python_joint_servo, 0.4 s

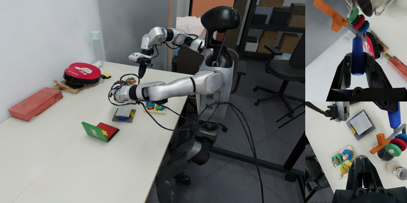R joints -106 -31 67 22 58 75 45, 334 11 187, 11 36 -93, 94 -34 -2, 1. L joints -83 57 -99 36 44 -21 38, 428 84 161, 56 -79 -24, 41 52 -75, 20. Camera -16 792 627, 28 -77 -57, -94 -35 0
right.servo_j([-1.859, -0.548, 1.172, 0.383, 1.015, 1.317, 0.790])
right.gripper.move(0.001)
left.servo_j([-1.447, 0.992, -1.719, 0.635, 0.770, -0.360, 0.655])
left.gripper.move(0.020)

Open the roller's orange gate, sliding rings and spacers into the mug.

left.servo_j([-1.439, 0.884, -1.727, 0.802, 0.764, -0.400, 0.686])
left.gripper.move(0.008)
